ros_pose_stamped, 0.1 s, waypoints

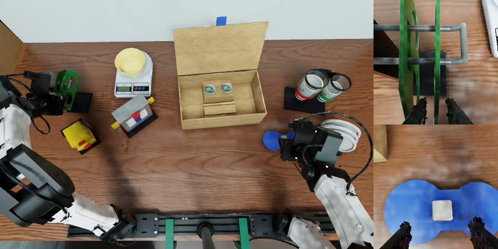R 274 -294 64, 61 1 -79, 1 -100 0, 44. L 405 483 142, 64 -6 -77, -9 -100 1, 15. Camera 64 34 799, 35 3 -94, 1 -100 -3
right_pose: {position: {x: 0.2744, y: -0.2941, z: 0.0640}, orientation: {x: -0.947, y: -0.003, z: -0.322, w: 0.002}}
right_gripper: {position: 0.0442}
left_pose: {position: {x: 0.4050, y: 0.4832, z: 0.1419}, orientation: {x: 0.939, y: -0.041, z: 0.340, w: 0.018}}
left_gripper: {position: 0.0147}

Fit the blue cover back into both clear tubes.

right_pose: {position: {x: 0.2848, y: -0.2952, z: 0.0461}, orientation: {x: -0.948, y: -0.002, z: -0.319, w: -0.003}}
right_gripper: {position: 0.0449}
left_pose: {position: {x: 0.3883, y: 0.4829, z: 0.1700}, orientation: {x: 0.938, y: -0.044, z: 0.344, w: 0.012}}
left_gripper: {position: 0.0159}
